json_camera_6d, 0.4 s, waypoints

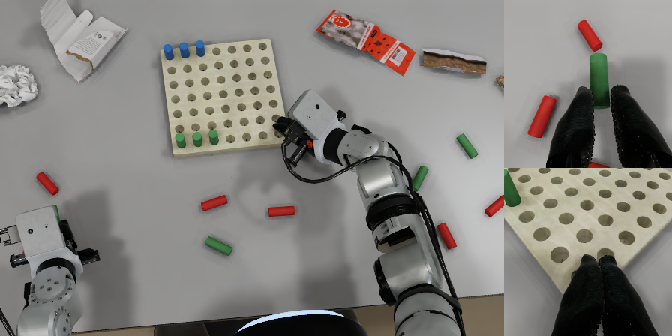R 46 -67 1022, -71 -31 63, 58 -77 26, 0. L -280 86 940, -25 -49 84, 96 -26 14, 12. Camera 963, 0 -34 -94
{"right": {"position": [0.046, -0.067, 1.022], "rotation": [-0.405, -0.554, -0.727, 0.580, -0.771, 0.264], "gripper": 0.000}, "left": {"position": [-0.280, 0.086, 0.940], "rotation": [-0.152, -0.834, -0.531, 0.956, -0.261, 0.136], "gripper": 0.012}}

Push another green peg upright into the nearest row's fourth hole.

{"right": {"position": [0.050, -0.060, 1.029], "rotation": [-0.419, -0.573, -0.704, 0.586, -0.763, 0.272], "gripper": 0.000}, "left": {"position": [-0.281, 0.087, 0.941], "rotation": [0.694, -0.697, -0.181, 0.670, 0.533, 0.517], "gripper": 0.000}}
